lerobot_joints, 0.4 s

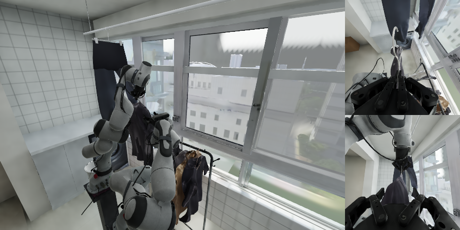R joints 63 -87 -40 -163 66 149 -101, 300 -26 1723, 14 94 30, 99 -15 1, 88. L joints 80 -57 -40 -79 -14 62 -45, 333 175 1803, 8 59 -80, 99 -15 -1, 5. Camera -332 -856 2101, 69 63 -35, 68 -73 1
{"right_j1.pos": 62.6, "right_j2.pos": -86.9, "right_j3.pos": -40.4, "right_j4.pos": -162.6, "right_j5.pos": 65.7, "right_j6.pos": 149.5, "right_j7.pos": -101.0, "right_grip.pos": 100, "left_j1.pos": 80.4, "left_j2.pos": -57.2, "left_j3.pos": -39.7, "left_j4.pos": -79.0, "left_j5.pos": -13.6, "left_j6.pos": 62.4, "left_j7.pos": -45.1, "left_grip.pos": 6}

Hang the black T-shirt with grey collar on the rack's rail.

{"right_j1.pos": 44.1, "right_j2.pos": -88.3, "right_j3.pos": -45.1, "right_j4.pos": -163.0, "right_j5.pos": 58.2, "right_j6.pos": 132.5, "right_j7.pos": -93.3, "right_grip.pos": 100, "left_j1.pos": 77.8, "left_j2.pos": -56.9, "left_j3.pos": -39.0, "left_j4.pos": -77.8, "left_j5.pos": -14.3, "left_j6.pos": 62.5, "left_j7.pos": -43.2, "left_grip.pos": 0}
